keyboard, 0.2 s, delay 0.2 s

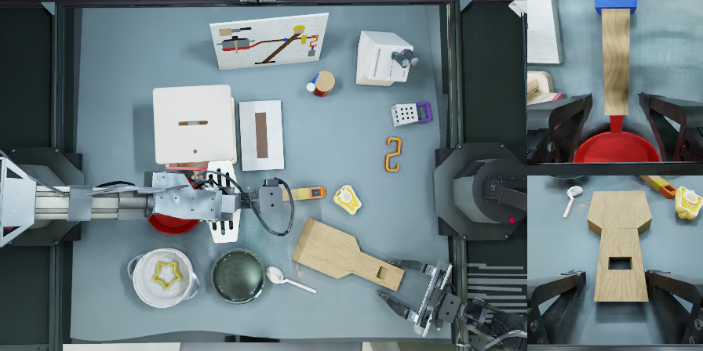R 274 836 -179, -81 49 33, 38 2 92, 61. L -67 821 -12, 7 100 0, 8 0 -100, 50. Camera 848, 1 100 5, 100 -1 0

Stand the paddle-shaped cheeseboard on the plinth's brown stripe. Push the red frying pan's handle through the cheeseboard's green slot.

R> r1 x54 L> x50
